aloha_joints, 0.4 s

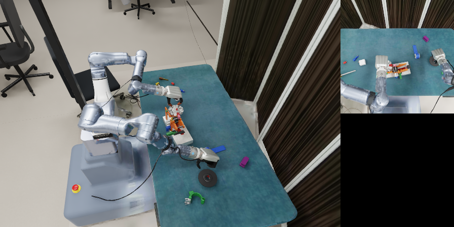R joints 67 -69 -8 -81 -15 36 -43, 508 -337 106, -15 10 -98, 98 16 -13, 60, tips -25 88 118, -39 137 135, -34 77 77, -48 82 64, -65 80 58. L joints -84 -94 -42 -108 -20 104 78, 423 72 190, 2 -11 -99, 100 4 2, 36, tips -5 96 119, 12 123 147, 13 82 71, 32 78 72, 49 80 66. Camera 225 -829 1142, 12 65 -75, 98 -19 -1
[-1.468, -1.642, -0.726, -1.878, -0.341, 1.820, 1.365, 0.34, -0.005, 0.096, 0.119, 0.012, 0.123, 0.147, 0.013, 0.082, 0.071, 0.032, 0.078, 0.072, 0.049, 0.080, 0.066, 1.175, -1.200, -0.132, -1.408, -0.263, 0.636, -0.746, 0.57, -0.025, 0.088, 0.118, -0.039, 0.137, 0.135, -0.034, 0.077, 0.077, -0.048, 0.082, 0.064, -0.065, 0.080, 0.058]

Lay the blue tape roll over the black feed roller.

[-1.273, -1.529, -0.617, -2.100, -0.121, 1.662, 1.276, 0.44, -0.004, 0.096, 0.120, 0.012, 0.124, 0.147, 0.013, 0.082, 0.071, 0.032, 0.078, 0.072, 0.049, 0.080, 0.066, 1.326, -1.392, -0.167, -1.258, -0.038, 0.675, -0.841, 0.60, -0.025, 0.089, 0.118, -0.039, 0.136, 0.135, -0.034, 0.078, 0.077, -0.048, 0.082, 0.064, -0.065, 0.080, 0.058]
